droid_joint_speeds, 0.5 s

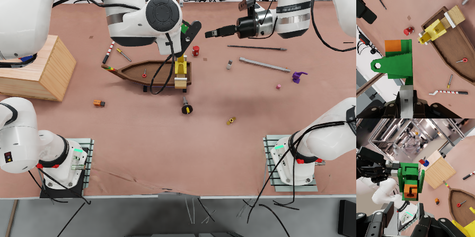R joints 40 -10 -18 -142 93 110 -83, 380 -119 378, -9 98 -15, 65 -5 -76, 44. L joints -72 -5 7 -114 44 120 41, 373 37 427, 65 1 -76, -62 59 -52, 20. Camera -225 8 1027, 37 -1 -93, -2 -100 0

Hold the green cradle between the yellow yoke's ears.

[0.02, 0.04, 0.02, 0.01, 0.07, -0.01, -0.04, 0.50, -0.01, 0.00, 0.01, 0.00, 0.00, 0.00, 0.00, 1.00]
